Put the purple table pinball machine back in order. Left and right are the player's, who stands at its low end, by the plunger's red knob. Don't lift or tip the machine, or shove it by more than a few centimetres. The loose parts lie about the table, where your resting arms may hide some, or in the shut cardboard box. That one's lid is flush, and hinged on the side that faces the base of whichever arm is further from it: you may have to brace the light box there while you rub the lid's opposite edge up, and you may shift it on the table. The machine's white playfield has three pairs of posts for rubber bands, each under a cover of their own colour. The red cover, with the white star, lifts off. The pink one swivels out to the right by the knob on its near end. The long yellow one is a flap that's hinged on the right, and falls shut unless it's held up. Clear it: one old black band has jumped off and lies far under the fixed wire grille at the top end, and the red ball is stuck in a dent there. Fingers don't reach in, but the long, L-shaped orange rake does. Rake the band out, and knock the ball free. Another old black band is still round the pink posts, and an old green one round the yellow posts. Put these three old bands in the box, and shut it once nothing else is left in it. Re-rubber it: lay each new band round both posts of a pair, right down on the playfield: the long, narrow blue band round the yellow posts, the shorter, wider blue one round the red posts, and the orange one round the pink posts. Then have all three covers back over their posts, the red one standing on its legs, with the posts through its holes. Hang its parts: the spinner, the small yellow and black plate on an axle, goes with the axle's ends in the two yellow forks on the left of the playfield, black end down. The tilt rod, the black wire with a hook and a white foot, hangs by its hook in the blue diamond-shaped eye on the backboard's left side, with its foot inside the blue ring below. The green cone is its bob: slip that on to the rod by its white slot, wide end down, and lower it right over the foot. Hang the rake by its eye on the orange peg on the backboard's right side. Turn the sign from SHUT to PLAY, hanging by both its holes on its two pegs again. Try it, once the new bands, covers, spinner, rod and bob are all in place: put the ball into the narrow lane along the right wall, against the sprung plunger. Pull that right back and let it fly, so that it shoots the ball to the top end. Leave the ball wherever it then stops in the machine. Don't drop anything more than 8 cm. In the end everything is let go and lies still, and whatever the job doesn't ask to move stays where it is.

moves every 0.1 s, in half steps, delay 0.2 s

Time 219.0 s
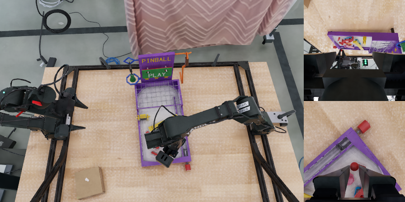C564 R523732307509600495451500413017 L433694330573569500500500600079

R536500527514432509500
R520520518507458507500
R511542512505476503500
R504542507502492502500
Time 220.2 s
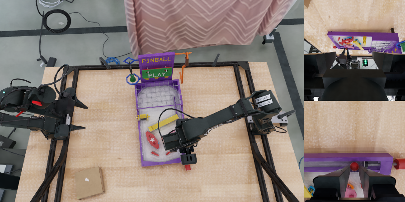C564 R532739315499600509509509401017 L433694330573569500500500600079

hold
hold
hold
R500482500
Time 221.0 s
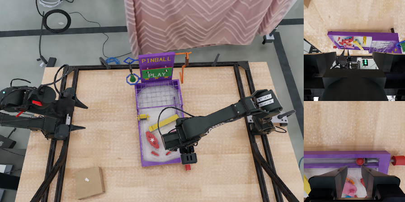C564 R531735314499600509510509401027 L433694330573569500500500600079

R505500456501422494500
R506512448502406491500
R505512444503400493500
R507510443503398493500
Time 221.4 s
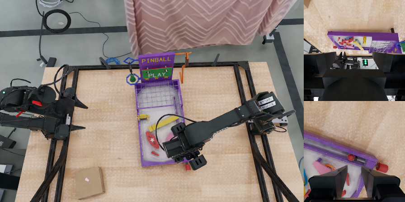C564 R532732307499600509552508415027 L433694330573569500500500600079

R509510443502396491500
R508510447502404491500
R507510452503412493500
R503508465501438496500
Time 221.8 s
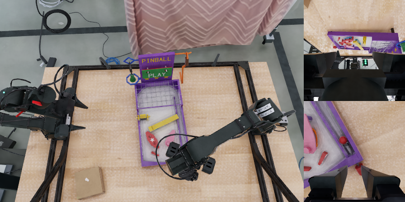C564 R534734296499600509595504470027 L433694330573569500500500600079

R502506479500460498500
R500502492500484498500
hold
hold
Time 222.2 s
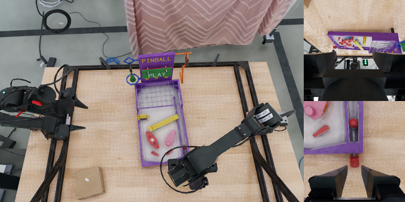C564 R534735290498600508600501509027 L433694330573569500500500600079

hold
R500510500500500500514
R498520500500500500514
R500534502500500500508
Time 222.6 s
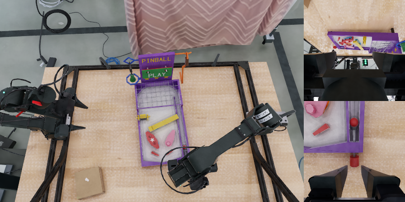C564 R535736289499600509600500510029 L433694330573569500500500600079

R498540502
R501534504
R500524502
R500512502
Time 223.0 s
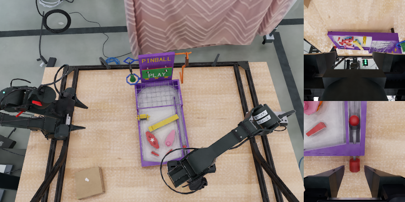C564 R535742290499600508600501509040 L433694330573569500500500600079

R500504502
hold
hold
hold
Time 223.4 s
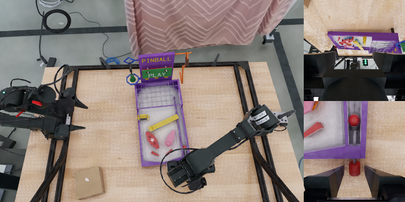C564 R535744290499600508600501509040 L433694330573569500500500600079

R500500500500500500460
R500500500500500500460
R500500500500500500474
R500500500500500500479
R500500500500500500479
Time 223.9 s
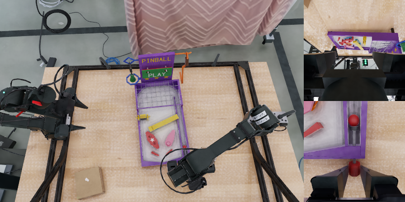C564 R535744290499600508600500509022 L433694330573569500500500600079

R500500500500500500479
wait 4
R501502485
R502502469
R503502463
R503502463
R501502477
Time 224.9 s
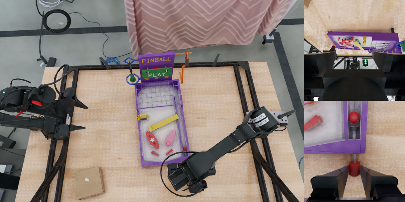C564 R535744287499600509600500510022 L433694330573569500500500600079

R502500489
R501500496
hold
R501500496
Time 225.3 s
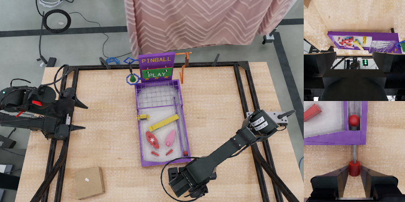C564 R535745284499600510600500510022 L433694330573569500500500600079

R501500496
hold
R500500498498500500519
R500500498498500500519
R500500498498500500516
hold
R500482502
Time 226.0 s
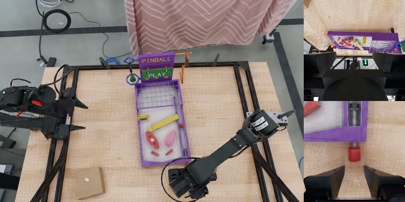C564 R535745282498600507600501510039 L433694330573569500500500600079

R500462500
R501434496
R501416494
R503430495
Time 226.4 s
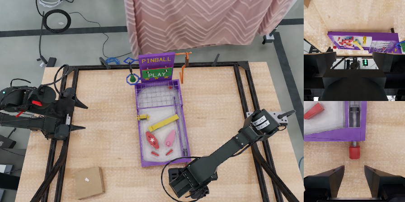C564 R535740282498600508600501510040 L433694330573569500500500600079

R502452498
R500480498
R500492500
hold
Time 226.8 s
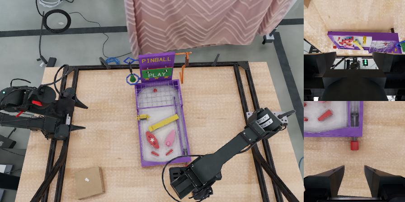C564 R535728281498600508600501510040 L433694330573569500500500600079

hold
hold
hold
hold
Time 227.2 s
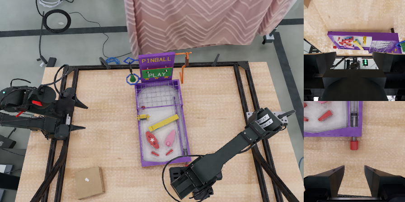C564 R536727281499600508600501510040 L433694330573569500500500600079

hold
hold
hold
hold
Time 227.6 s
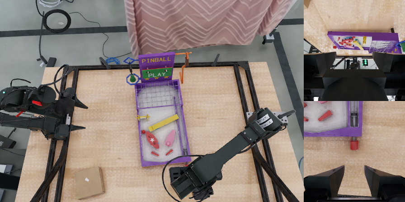C564 R536727281499600508600501510040 L433694330573569500500500600079

hold
hold
hold
hold
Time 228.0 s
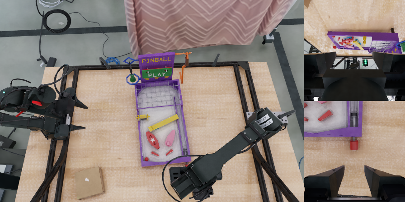C564 R536727281499600508600501510040 L433694330573569500500500600079

hold
hold
hold
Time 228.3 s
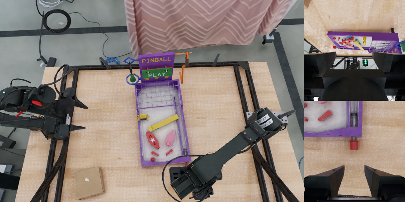C564 R536727281499600508600501510040 L433694330573569500500500600079

hold
hold
hold
hold
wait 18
done
